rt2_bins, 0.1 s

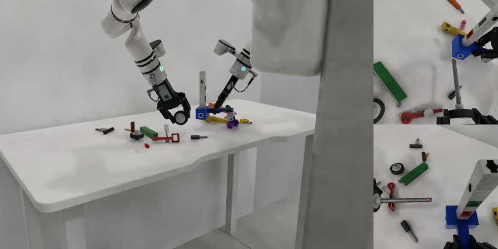R 316 -45 75, 42 26 -87, 54 -84 0, 18. L 284 142 89, -1 -56 -83, -73 -57 39, 44. Camera -465 763 318, 73 -63 -26, -65 -76 0

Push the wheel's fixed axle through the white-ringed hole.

0 128 128 128 128 128 128 255 127 126 125 125 129 126 255
